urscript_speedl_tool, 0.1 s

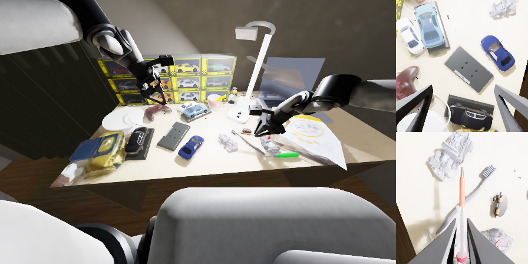R 257 349 329, -35 93 6, 21 1 98, 15. L -140 214 403, 41 91 12, 31 -1 -95, 89. Base. Camera 419, 0 72 70, 100 0 0

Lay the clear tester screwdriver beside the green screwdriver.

speedl(in_tool([-0.219, -0.192, -0.067, 0.18, -0.07, -0.39]), a=5) # right
rq_move(255) # right
speedl(in_tool([0.000, 0.000, 0.000, 0.00, 0.00, 0.00]), a=5) # left
rq_move(2) # left
set_base([0.000, 0.000, 0.00])
